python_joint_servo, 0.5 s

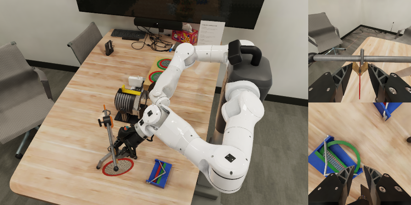R joints -9 -86 -13 -81 4 34 70, 360 89 68, 0 0 -100, 74 67 0, 27. L joints -32 -9 39 -121 -127 4 70, 468 409 264, 66 42 -63, 54 -84 0, 36. Camera 182 810 1042, 19 -67 -71, -96 -27 0
right.servo_j([-0.162, -1.496, -0.228, -1.405, 0.063, 0.594, 1.226])
right.gripper.move(0.027)
left.servo_j([-0.560, -0.159, 0.680, -2.110, -2.220, 0.066, 1.215])
left.gripper.move(0.036)

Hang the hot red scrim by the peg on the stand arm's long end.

right.gripper.move(0.028)
left.servo_j([-0.480, -0.444, 0.642, -2.018, -2.338, -0.102, 1.257])
left.gripper.move(0.035)
